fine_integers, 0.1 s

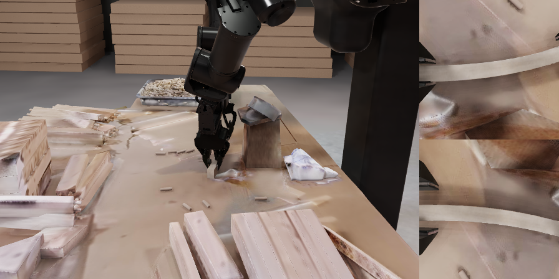R 312 -123 31, 1 19 -98, 100 -5 0, 45. L 355 71 27, -9 -24 -97, -94 35 0, 19. Camera 509 1227 580, -11 -92 -38, -99 12 0
31219,-12265,3057,-21816,-20655,-2049,4511,35547,7071,2683,16694,-23925,2149,1883

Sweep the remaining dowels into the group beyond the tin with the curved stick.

31787,-12717,6796,-21836,-20653,-2187,4550,35669,7183,3810,16731,-23929,2186,0
